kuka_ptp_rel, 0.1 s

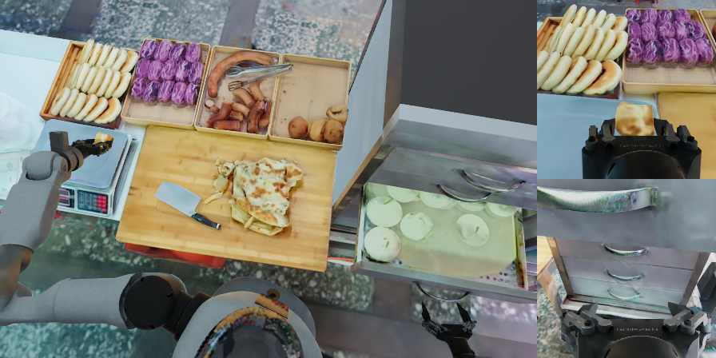R joints -108 64 85 113 14 -26 -66, 305 -459 165, 75 31 -58, 39 -92 1, 102. L joints 151 -28 -98 -83 -77 32 15, 334 771 166, 63 21 -75, 32 -95 0, 58. Camera 95 13 1254, 31 14 -94, 42 -91 0

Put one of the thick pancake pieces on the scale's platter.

L: PTP_REL {A1 0.84, A2 0.48, A3 0.10, A4 0.68, A5 -0.86, A6 -0.74, A7 -0.24}
L: GRIP(55.4)
